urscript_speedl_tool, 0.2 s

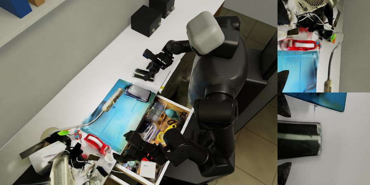R 38 1248 912, -51 84 17, 32 0 95, 91. L -101 1021 333, -71 59 38, 48 2 88, 92. Camera 1261, 0 85 52, 100 0 0

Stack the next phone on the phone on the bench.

speedl(in_tool([0.081, -0.068, -0.186, 0.01, -0.03, -0.01]), a=5) # right
rq_move(0) # right
speedl(in_tool([0.000, 0.000, 0.000, 0.00, 0.00, 0.00]), a=5) # left
rq_move(0) # left
